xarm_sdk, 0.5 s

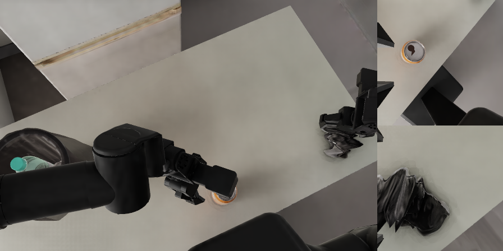R 235 -468 67, 0 0 -100, -59 -81 0, 106. L 218 -18 251, -31 -29 -90, -71 71 2, 47. Camera 157 42 1050, 25 -10 -96, -37 -93 0
right.set_servo_cartesian([235.0, -467.6, 67.4, -179.8, 0.0, -36.1])
right.set_gripper_position(846)
left.set_servo_cartesian([218.2, -17.5, 251.3, 178.9, -25.4, -134.6])
left.set_gripper_position(371)

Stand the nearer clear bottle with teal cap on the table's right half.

right.set_servo_cartesian([235.1, -467.6, 67.4, -179.8, 0.0, -36.1])
right.set_gripper_position(847)
left.set_servo_cartesian([249.2, 8.7, 260.1, 179.8, -22.4, -131.8])
left.set_gripper_position(368)
